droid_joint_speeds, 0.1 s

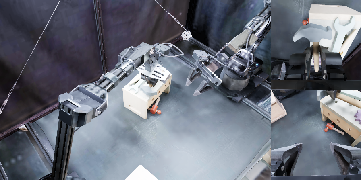R joints 1 -37 59 -27 22 51, 29 -163 160, 17 72 -67, 90 -39 -19, 63. L joints 16 25 -22 -1 70 0, 147 -49 171, 8 -28 -96, 96 27 0, 10. Camera -357 451 906, 52 -43 -74, -63 -77 0

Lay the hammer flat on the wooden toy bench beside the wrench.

[0.00, 0.00, 0.00, 0.00, 0.00, 0.00, 0.00, 0.01, 0.01, 0.17, 0.00, -0.18, 0.01, 1.00]
